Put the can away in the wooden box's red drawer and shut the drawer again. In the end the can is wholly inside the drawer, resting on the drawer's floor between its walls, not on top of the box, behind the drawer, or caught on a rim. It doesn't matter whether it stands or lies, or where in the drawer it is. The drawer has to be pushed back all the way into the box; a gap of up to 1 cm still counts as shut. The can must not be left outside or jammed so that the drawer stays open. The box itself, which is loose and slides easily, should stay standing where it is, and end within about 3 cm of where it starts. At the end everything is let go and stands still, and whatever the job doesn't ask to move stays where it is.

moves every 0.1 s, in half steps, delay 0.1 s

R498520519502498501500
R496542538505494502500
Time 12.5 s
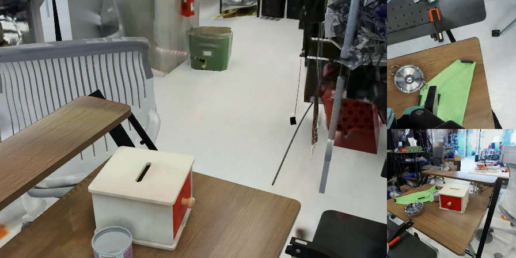C529 R514516332493597476440477423090e630457305

R493562558507492503500
R494574572509490504500
R492578575509490504500
R491578577511488505500
R491576577511488505500
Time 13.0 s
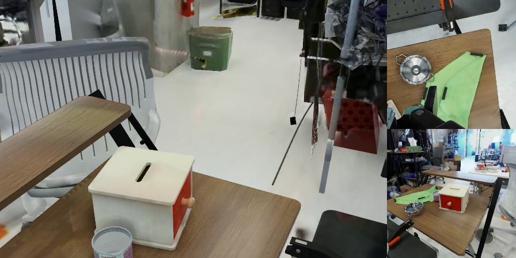C529 R513529342491597479444478420090e628456306

R492576575511488505500
R494576576511488505500
R493576578511488505500
R493576578511488505500
R493576578512488503500
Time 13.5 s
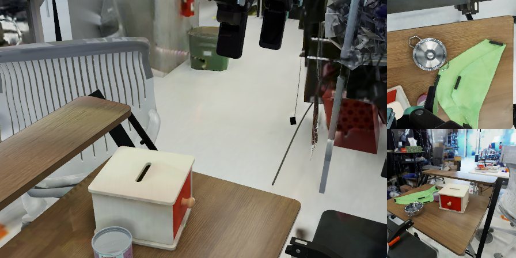C529 R511541353489598484449480416090e623455309

R493576578512488503500
R493576578512488503500
R493576578512488503500
R493576578512486503500
R493576578512486503500
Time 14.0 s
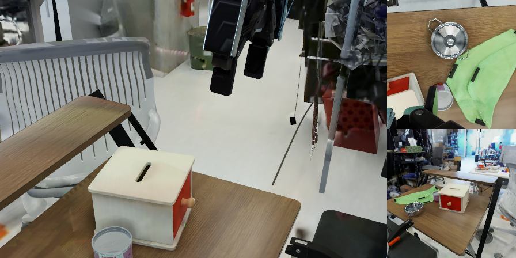C529 R510555366487598489455484412090e616453313

R493578578512486503500
R492578580512488503500
R492578580512488503500
R492578580510488502500
R491578577510488502500
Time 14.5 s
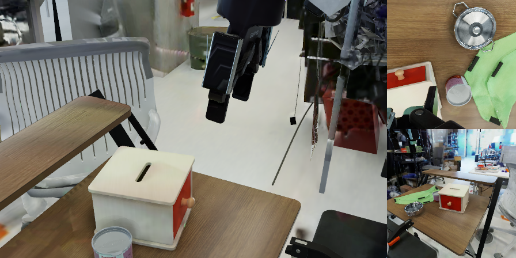C529 R508568378484599494461488409090e606453319

R491578577509488504500
R487578577509488504500
R484576578508488506500
R483576580508488506500
R480576581508488506500
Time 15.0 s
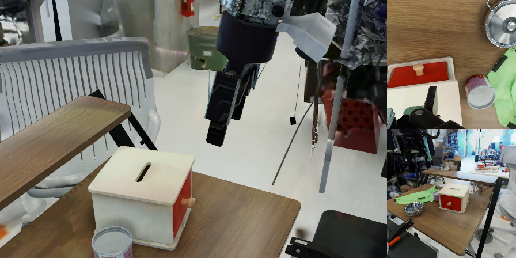C529 R508582390482598498467492406090e595454327

R481576584511488505500
R480572581509490504500
R483556565507492503500
R484548559507492503500
R483540552507492503500
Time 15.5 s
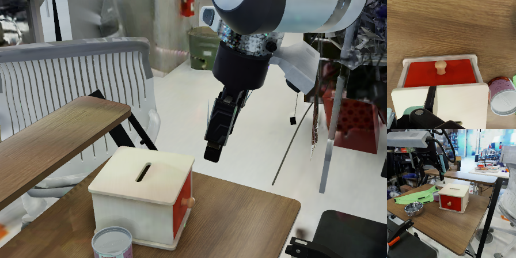C529 R507596402480598502473496404090e582458335

R484534545506494505500
R484530541505494504500
R486526535505496504500
R486522531504496502500
R487518529
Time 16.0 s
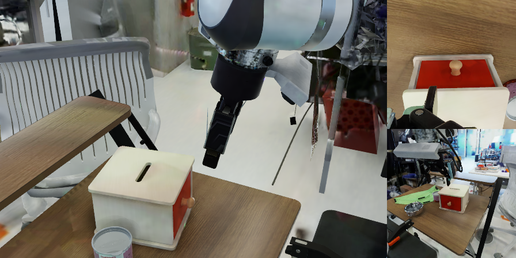C529 R506601407479598504476498403090e577461339

R486516526503496503500
R486516526505496504500
R488516527505496504500
R490512522
R490508517
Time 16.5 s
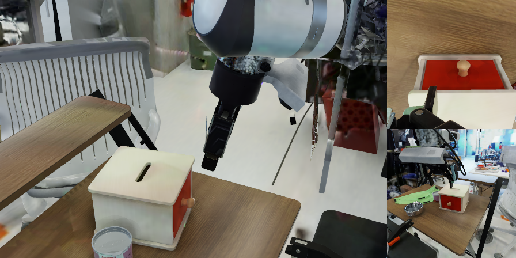C529 R506603409478598505477499403090e574462341

R489504515
R488502512
R490500513
R492500512
R496502509
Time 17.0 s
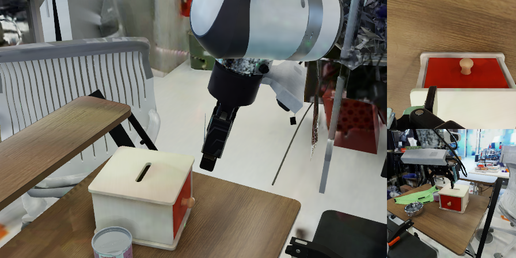C529 R505604411477597505478500403090e573463342

R498502504
hold
hold
hold
hold
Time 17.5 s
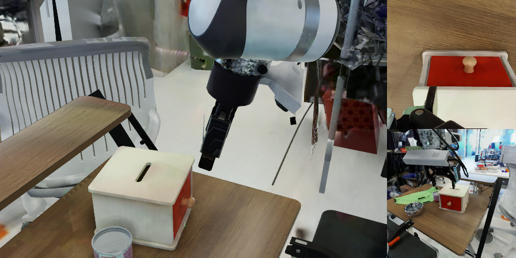C529 R504604412477597505478500402090e572464343

hold
R495526502499502502460
R489554506500502504460
R485582509500502504460
R483600514502502505469
R484594517501502503480
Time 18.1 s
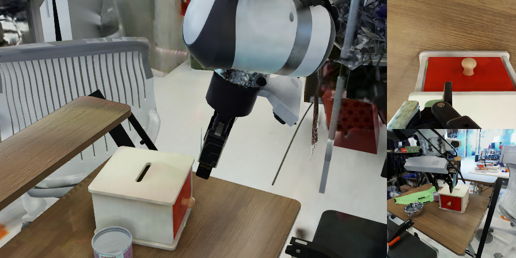C529 R503612411474596506477500403055e569467347

R479586517501502503490
R477570516
R475556515
R479538512
R482530511
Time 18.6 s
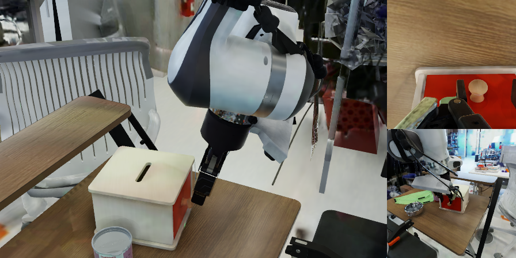C529 R501625413474596506476499403045e563475355

R482524510
R482520510
R485520509
R486518507
R488520508
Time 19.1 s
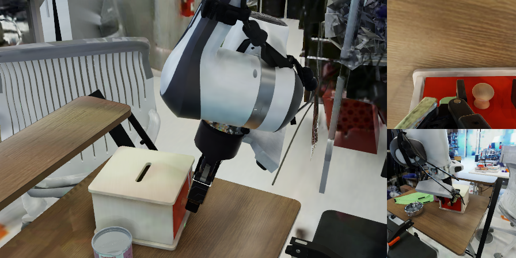C529 R498629414473596506476499403045e560479357

R488520508
R490514507
R493510506
R495504506
R496500505
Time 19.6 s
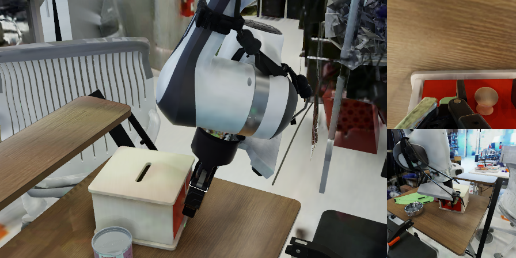C529 R497632414473596506475499403045e559482359

R496500505
R497500503
hold
hold
hold
